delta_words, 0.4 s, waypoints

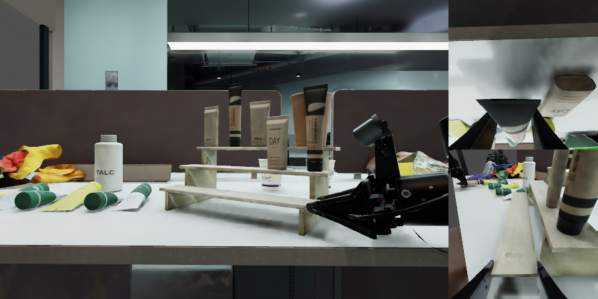R 136 77 353, -82 17 55, 56 1 83, 49. L -449 88 373, -1 93 36, -100 -2 2, 34. Camera 116, 0 0 100, 100 0 0

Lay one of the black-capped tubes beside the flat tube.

R tipaway 0 close 7 L right 1 down 9 near 2 tipright 1 close 7
